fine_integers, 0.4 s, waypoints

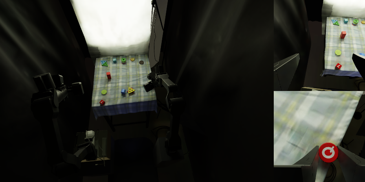R 478 -197 28, 45 22 -87, 45 -89 0, 25. L 280 296 351, 77 8 -64, 10 -100 -1, 86. Camera -145 -46 933, 54 -2 -84, -8 -100 -3
47753,-19703,2785,-28457,-6812,-7672,2473,27956,29606,35122,-27939,-1304,-13139,8600

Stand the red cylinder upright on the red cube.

47472,-18959,4522,-28441,-6856,-7659,0,27956,29605,35134,-27939,-1314,-13116,8600
